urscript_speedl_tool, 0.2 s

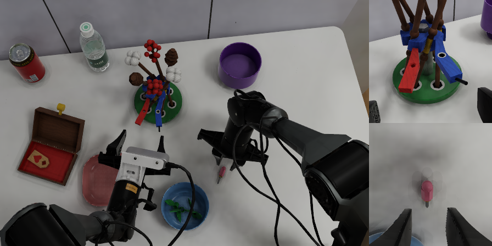R 101 957 261, -10 96 -25, 92 -1 -40, 28. L -98 912 305, 17 34 93, 98 0 -18, 84. Camera 1018, 0 94 35, 100 0 0

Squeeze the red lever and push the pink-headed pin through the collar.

speedl(in_tool([0.002, -0.001, 0.004, 0.00, 0.04, 0.01]), a=5) # right
rq_move(187) # right
speedl(in_tool([0.000, 0.000, 0.000, 0.00, 0.00, 0.00]), a=5) # left
rq_move(54) # left
